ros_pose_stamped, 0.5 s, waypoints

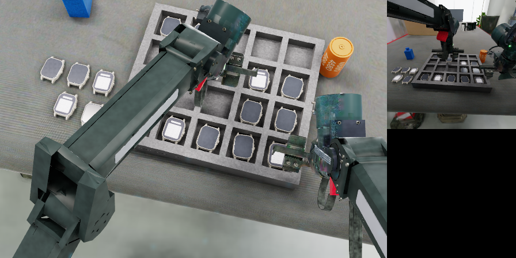R 442 -164 50, 30 -1 -95, 3 100 0, 51. L 580 56 65, 45 -1 -89, 2 100 0, 38. Camera 178 1 803, 34 8 -94, 22 -97 0
right_pose: {position: {x: 0.4420, y: -0.1639, z: 0.0498}, orientation: {x: 0.017, y: 0.988, z: -0.003, w: 0.151}}
right_gripper: {position: 0.0515}
left_pose: {position: {x: 0.5798, y: 0.0564, z: 0.0651}, orientation: {x: 0.008, y: 0.973, z: -0.002, w: 0.229}}
left_gripper: {position: 0.0382}

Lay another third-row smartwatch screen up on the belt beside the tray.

right_pose: {position: {x: 0.4438, y: -0.1639, z: 0.0448}, orientation: {x: 0.014, y: 0.988, z: -0.004, w: 0.152}}
left_pose: {position: {x: 0.5896, y: 0.1355, z: 0.0737}, orientation: {x: 0.010, y: 0.970, z: -0.012, w: 0.243}}
left_gripper: {position: 0.0281}
